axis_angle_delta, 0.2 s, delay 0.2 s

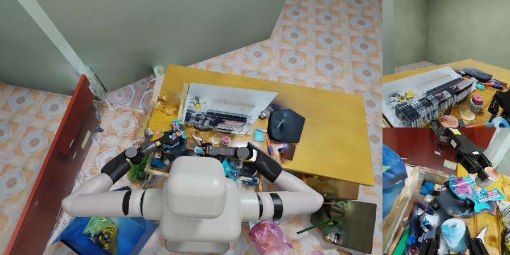R 288 -3 219, 19 84 -51, 97 -9 21, 36. L 370 118 255, 52 -84 -14, -83 -54 14, 38. Camera -24 19 1289, 39 2 -92, 2 -100 -2

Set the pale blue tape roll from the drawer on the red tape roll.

right position: 4.0 -9.9 0.3; rotation: 0.68 0.22 -0.70 29.7; gripper: 2.3
left position: 0.0 0.0 0.0; gripper: 1.9
